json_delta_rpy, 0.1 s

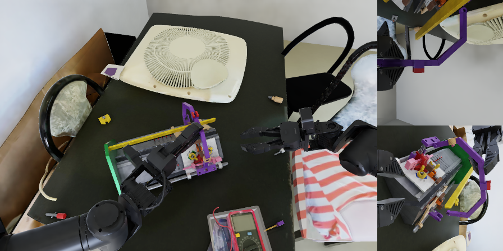R 494 -163 115, 24 87 -42, 96 -26 0, 36. L 491 5 228, 66 -75 -2, 0 -3 100, 12. Camera 142 78 750, 57 -8 -82, -13 -99 0

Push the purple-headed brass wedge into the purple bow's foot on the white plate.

{"left": {"position": {"x": 0.2, "y": -0.9, "z": -3.3}, "rotation": {"roll": -0.2, "pitch": 0.1, "yaw": 0.0}, "grip": 0.00}}
